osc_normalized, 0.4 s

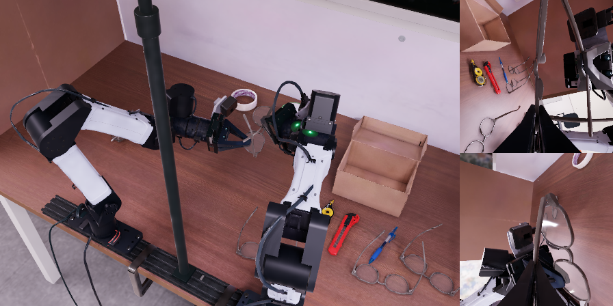R 300 -47 309, 37 86 -35, 10 -41 -90, 3. L 270 -12 249, 25 -96 -10, -35 -18 92, 4. Camera -430 -374 1021, 60 35 -72, 50 -87 0

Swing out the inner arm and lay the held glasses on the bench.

[-0.047, -0.039, 0.061, -0.001, 0.296, -0.004, 1.00, 0.043, 0.002, -0.131, 0.115, -0.393, -0.061, 1.00]
